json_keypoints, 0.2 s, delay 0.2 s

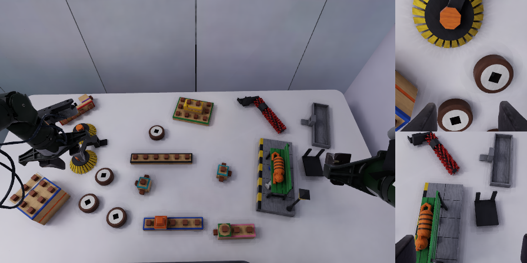R 208 -328 285, 70 -6 -72, -10 -100 -1, 77. L 307 292 118, 2 -12 -99, 36 -93 12, 47. Camera 2 -33 704, 55 -1 -83, -2 -100 0
{"right": {"points": [124.9, -321.2, 371.1, 213.1, -280.1, 285.8, 203.7, -376.5, 284.6]}, "left": {"points": [304.5, 306.7, 237.0, 318.6, 261.4, 121.9, 294.8, 323.1, 114.0]}}

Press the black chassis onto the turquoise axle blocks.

{"right": {"points": [124.9, -321.3, 371.2, 213.3, -279.9, 286.0, 203.7, -377.2, 284.9]}, "left": {"points": [328.7, 268.5, 226.3, 355.2, 222.5, 113.8, 311.4, 270.2, 103.1]}}
